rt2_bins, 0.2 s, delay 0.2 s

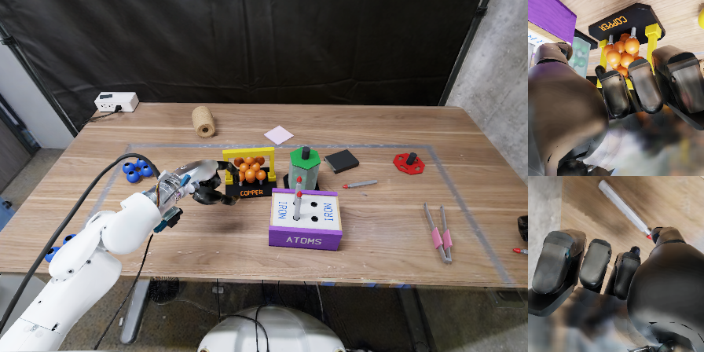R 360 -591 43, -3 -11 -99, -99 17 1, 25, tips -21 -143 240, -20 -178 240, -3 -138 146, 20 -138 142, 36 -148 131. L 468 102 115, 16 -64 -75, 99 9 14, 38, tips -32 143 230, -32 189 231, -6 148 137, 11 154 131, 27 162 117. Camera 30 23 631, 68 1 -73, 1 -100 -1

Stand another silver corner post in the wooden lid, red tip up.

0 127 124 125 123 128 127 181 128 128 128 128 128 128 128 128 128 128 128 128 128 128 128 128 128 128 128 128 128 147 128 128 128 128 128 128 128 128 128 128 128 128 128 128 128
